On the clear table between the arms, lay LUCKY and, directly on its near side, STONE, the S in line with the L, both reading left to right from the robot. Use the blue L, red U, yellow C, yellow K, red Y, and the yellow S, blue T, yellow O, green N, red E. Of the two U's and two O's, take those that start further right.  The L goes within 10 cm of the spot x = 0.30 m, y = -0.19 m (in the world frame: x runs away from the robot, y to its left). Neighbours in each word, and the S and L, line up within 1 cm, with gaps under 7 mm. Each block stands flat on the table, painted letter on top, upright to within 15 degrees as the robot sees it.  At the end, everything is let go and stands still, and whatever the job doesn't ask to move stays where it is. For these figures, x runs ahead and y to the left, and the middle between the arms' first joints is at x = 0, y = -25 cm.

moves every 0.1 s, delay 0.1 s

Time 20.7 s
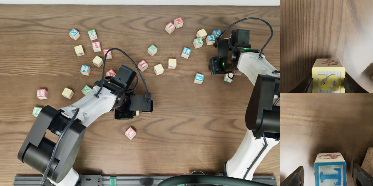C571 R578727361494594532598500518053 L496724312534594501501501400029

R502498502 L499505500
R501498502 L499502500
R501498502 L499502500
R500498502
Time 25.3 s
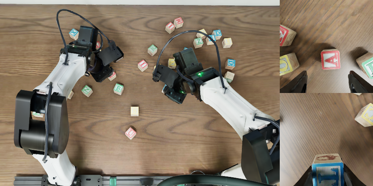C571 R522709327469593521542493591030 L468713352526593527564505423047

R465497464499478502500 L480498527498480499500
R468496468499480502500 L482498524498481499500
R474496473499484502500 L485498519499484499500
R478498478499486502500 L488501516499485499500
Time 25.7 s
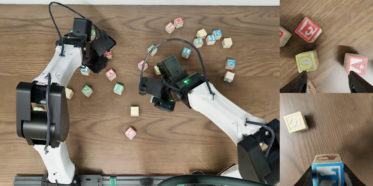C571 R513709319466593515524494597030 L463713359522593529574503433047

R481500482499487502500 L490503513499487499500
R482502484499488502500 L491503513499488499500
R485502486498489502500 L492502512500490499500
R487503488498490503500 L494500511501490500500
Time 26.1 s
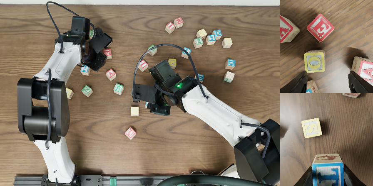C571 R508711315465593510512493599030 L460716361520594529581501442047

R489503491499491503500 L495501509501491500500
R489505491499491503500 L496502508501491500500
R490504491499492503500 L497503507500492500500
R491505491498493502500 L497504504500493500500
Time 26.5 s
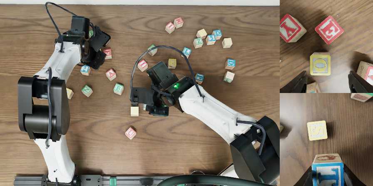C571 R507712314465593508506493600030 L459716363518593531584501446047

R493506492498493502500 L498504504500494500500
R493504492498494503500 L498503503500495500500
R493501493499495503500 L499503500499496500500
R493499493499497503500 L499503500499496500500
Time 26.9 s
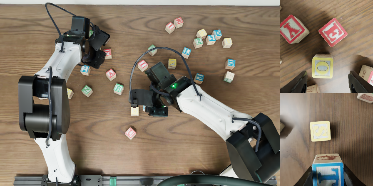C571 R507714314465593506502494600030 L459717364518593532586501449047

R494499494499498503500 L499503500499497500500
R494499493499498503500 L499503500
R494499493498498503500 L500502500
R496500493498498502500
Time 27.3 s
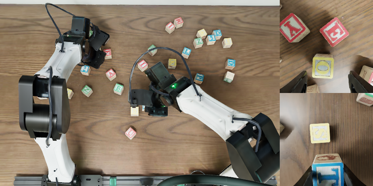C571 R506714314464593506501493600030 L459717364517593532587501451047

R498500494
R500501496
R501501497
R502501498
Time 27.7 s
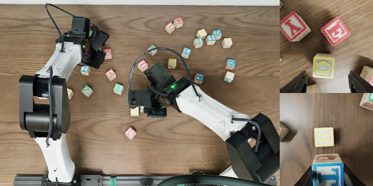C571 R504713313462592505500495600030 L459718364517593532588501452047

R502501498
R502501498
hold
hold
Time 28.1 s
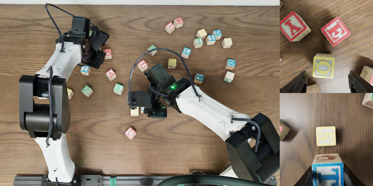C571 R505714312462593504499496600030 L459718364517593532588501452047

R500498501
R500498501
R500498501
R500498501
R500498501
R500498501
R500498501
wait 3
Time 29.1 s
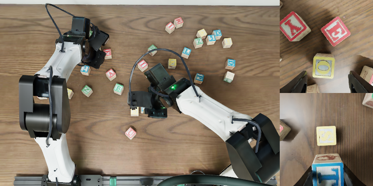C571 R505714312462593504499495600030 L459718364517593532588501452047

hold
R499504499499500499500 L498503502501502501500
R499508498498501499500 L497506504502505502500
R499515497496501498500 L496511505501506503500
R499521496495501496500 L495515503500507503500
R500522496494501496500 L495511503501505502500
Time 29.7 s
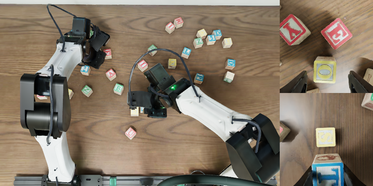C571 R504714312462592504499495600030 L459721365517593531586502448047

R500524496494502496500 L496507503501503501500
R499522498495502497500 L496506501
R499522498495502497500 L496509499499501501500
R500520497495502497500 L496508498
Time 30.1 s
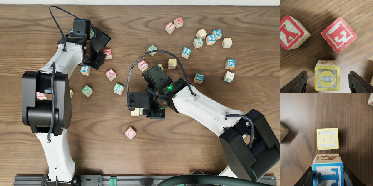C571 R504718312463593502499497600030 L458723366517593532584504446047

R500519497495502497500 L496508498
R499519497496502497500 L496507499
R499520497496502497500 L496507499499500501500
R499520496496502497500 L496508498
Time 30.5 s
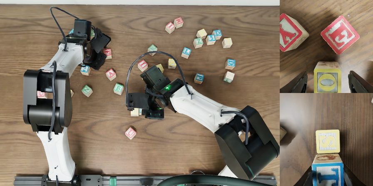C571 R503720312464593501499498600030 L458724366517593532584503446047

R500520496495502497500 L496507497
R502518496495502496500 L497505498
R503516496495502497500 L497504498
R502513497496501497500 L497504497
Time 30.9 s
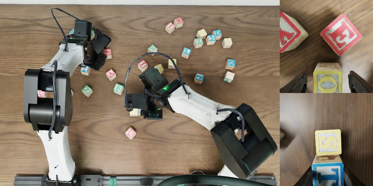C571 R502722312464593501499499600030 L458726366516594531584503446047

R502513497497501497500 L497504497
R502513497497501497500 L497504497
R502513497496501497500 L497504497
R502510498497502498500 L497504497
R501505499 L498503497
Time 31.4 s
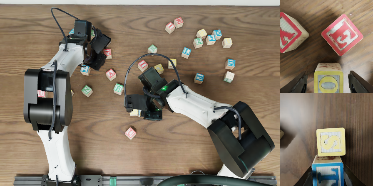C571 R503725311466594498499502600030 L458726366516594531584504446047

L499503497
L500502497
L500501498
hold
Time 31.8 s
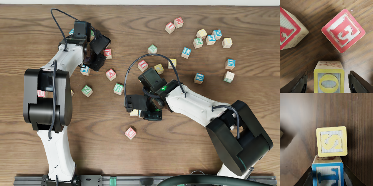C571 R503725311466594498501502600030 L458727365516594531584503446047

hold
hold
R501503500 L500499500499500500480
R501505500 L500500500499500500480
R501506499499499499508 L500500501500500500485
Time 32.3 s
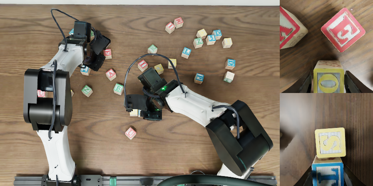C571 R502725312465594499501501600030 L457727365516594530584503446030

R502506498 L500500501500500500493
R502504498499500499514 L500494502501500499493
R501501499500500499511 L500489503502500499494
R500495500501500500506 L500478505504501500504
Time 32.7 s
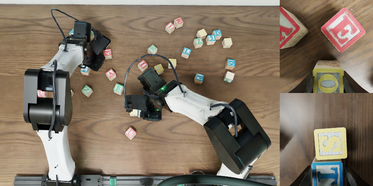C571 R503726311466594498501502600039 L457727365516594530584503446030

R500490500502500501500 L500468506507501500500
R499479501504500503500 L500457507509501500500
R499469502505500504500 L500446508511500499500
R499459502507500505500 L503444504511501499500
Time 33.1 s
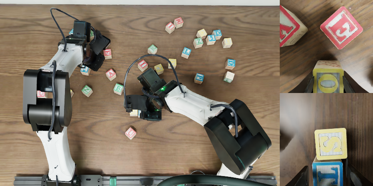C571 R502724311465594499500501600042 L457723365516594531584504445029

R499455502508499506500 L506447501509502499500
R504463510507504505500 L512457492506504499500
R510471517504509503500 L518465486505506499500
R518480525502516501500 L522470481505508499500
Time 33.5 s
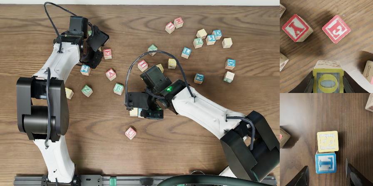C571 R502716312462592504501496600042 L457715363516593534583506445029

R522482534502522501500 L526475475504511499500
R523481541503526502505 L527480473503513498500
R522481543503528502505 L526482473502515498500
R522482544503529502505 L527482473502516497500
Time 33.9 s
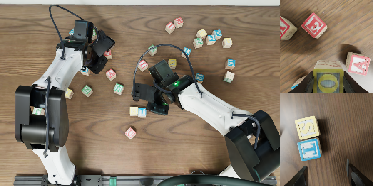C571 R510715319465593510524498597046 L463712355518593531577506436029

R522484545503529502500 L529482473502517497500
R523487545503529501500 L530482473503517497500
R525490544502529501500 L530482472503517497500
R526491544501529501500 L529483471502517496500
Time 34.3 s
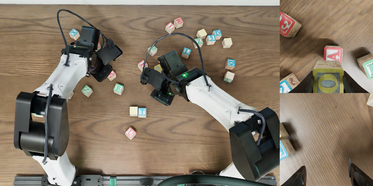C571 R517713330469593520550498587048 L470712347522594527566505425029

R526491544501530501500 L528483471502516496500
R526490544502530501500 L528484472502516496500
R527491542502530501500 L528484471502516497500
R528491543502530501500 L529485471501517497500
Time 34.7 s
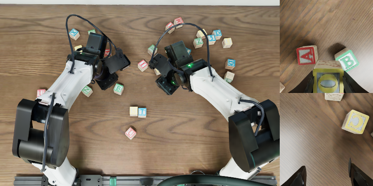C571 R523713340475593526569499572048 L476712340525594522556504418029

R529491543502530501500 L528485471501517496500
R529491543501530501500 L528486471502516496500
R530491541501530501500 L527486470502516496500
R531492540501530500500 L527485469501516496500
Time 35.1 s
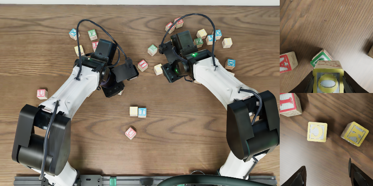C571 R529713351482593532586500550048 L482711332528595516543503410029

R532492539501530500500 L526486470501516496500
R532492539501531500500 L526487470501516496500
R533492538501531501500 L526487469501516496500
R532493537502530501500 L526488470501515496500
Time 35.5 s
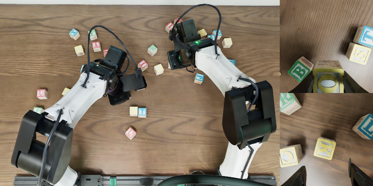C571 R536713362491594534597500525048 L489711323529595510529501404029

R530493534502528500500 L523489472501514496500
R526493528502523500500 L519489477501511496500
R523496524502521500500 L516492481500510496500
R521497520502520500500 L514494484500509496500
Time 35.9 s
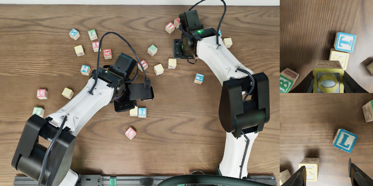C571 R542714370498594535600501501048 L494711317530595506517501401029

R520499518502519499500 L513496484500509496500
R518498515502516499500 L511496485500508497500
R517498513502517499500 L510497488500507497500
R516499511502518499500 L509498490500507496500
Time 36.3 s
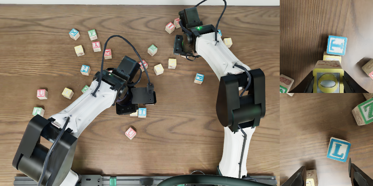C571 R544715374503594535599502486048 L496712314530595503510500401029

R516500510502520499500 L508500491500507496500
R514499508501516499500 L508500491500506496500
R512498508502516499500 L509500493500505496500
R510497508502516499500 L509501493499505497500
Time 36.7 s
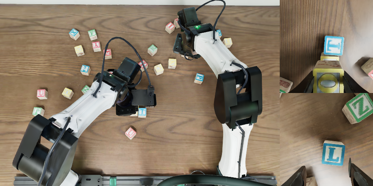C571 R546718374508594533596502471048 L496713313530595502506501400029

R510496508502513499500 L509500493499504497500
R510495507502509499500 L508500494499504497500
R509494507503506499500 L508498494499503496500
R508493507502504498500 L508498494499503496500
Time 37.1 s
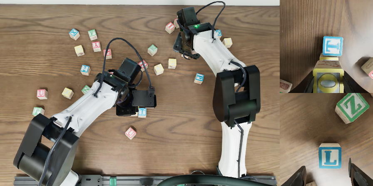C571 R547719375511594532592502461048 L496713313530596502504501400029

R509493506502503498500 L508498494499502496500
R508493506502502498500 L508498494499502496500
R507495505 L506498495499502497500
R504496504 L505498496
